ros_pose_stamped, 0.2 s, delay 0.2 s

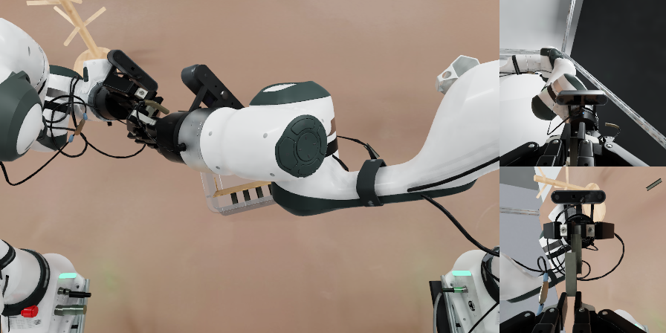R 201 214 423, 34 71 -62, -26 -57 -78, 13. L 286 201 396, -34 -70 62, 27 56 78, 13. Camera -93 20 1037, 36 1 -93, -1 -100 -1
right_pose: {position: {x: 0.2015, y: 0.2136, z: 0.4232}, orientation: {x: -0.880, y: 0.195, z: -0.097, w: 0.423}}
right_gripper: {position: 0.0131}
left_pose: {position: {x: 0.2861, y: 0.2015, z: 0.3959}, orientation: {x: 0.423, y: -0.098, z: -0.198, w: 0.879}}
left_gripper: {position: 0.0134}

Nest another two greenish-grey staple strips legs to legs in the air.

right_pose: {position: {x: 0.2015, y: 0.2134, z: 0.4228}, orientation: {x: -0.880, y: 0.195, z: -0.097, w: 0.423}}
right_gripper: {position: 0.0000}
left_pose: {position: {x: 0.2741, y: 0.1999, z: 0.4010}, orientation: {x: 0.418, y: -0.083, z: -0.196, w: 0.883}}
left_gripper: {position: 0.0004}
